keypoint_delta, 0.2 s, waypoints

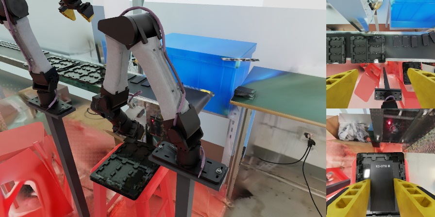R -118 522 689, 26 84 48, 89 -2 -45, 43. L -363 129 1013, 22 89 40, 87 0 -49, 94. Camera 439, 0 50 86, 100 0 0

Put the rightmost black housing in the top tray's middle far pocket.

R501549506513497499490498510 L500500500
